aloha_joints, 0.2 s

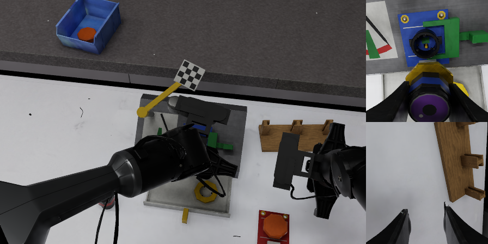R joints 12 99 -64 -11 29 -64, 413 -228 109, 51 2 -86, 86 -5 51, 31. L joints -47 119 -94 27 52 -56, 391 2 117, 49 2 -87, -12 -99 -9, 34. Camera 18 -46 758, 57 10 -81, 18 -98 0
[-0.826, 2.072, -1.637, 0.470, 0.905, -0.972, 0.34, 0.212, 1.730, -1.111, -0.198, 0.509, -1.111, 0.31]

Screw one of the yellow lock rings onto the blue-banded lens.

[-0.826, 2.034, -1.632, 0.563, 0.880, -0.978, 0.00, 0.206, 1.742, -1.109, -0.282, 0.427, -1.108, 0.30]
